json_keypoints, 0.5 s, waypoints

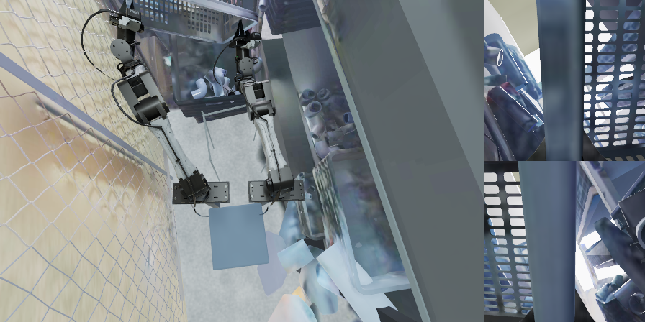R 680 -29 229, 86 1 51, 26 -87 -42, 11. L 615 350 402, 86 -20 48, 8 -86 -50, 11. Camera -98 14 1027, 24 -3 -97, -3 -100 2
{"right": {"points": [576.5, -30.3, 168.1, 676.0, -15.8, 235.3, 683.9, -42.5, 222.4]}, "left": {"points": [511.8, 373.6, 345.3, 616.0, 337.0, 394.6, 613.5, 363.4, 410.0]}}

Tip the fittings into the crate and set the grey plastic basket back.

{"right": {"points": [576.0, -32.2, 165.0, 677.4, -20.4, 228.9, 682.5, -37.9, 220.8]}, "left": {"points": [512.1, 373.8, 341.9, 616.8, 344.3, 393.6, 614.8, 361.6, 403.5]}}
